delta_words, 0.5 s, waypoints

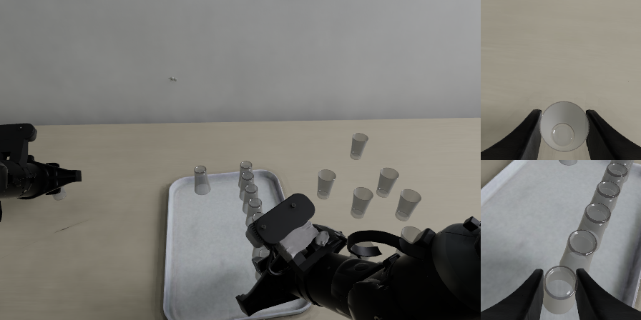R 33 411 280, -42 65 64, 82 -3 57, 25. L -370 414 464, -8 67 73, 99 0 10, 33. Camera 462, -1 63 78, 100 2 0

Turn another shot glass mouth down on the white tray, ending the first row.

R away 1 tipaway 0 open 17 L right 4 up 13 near 1 tipaway 1 tipright 1 close 5
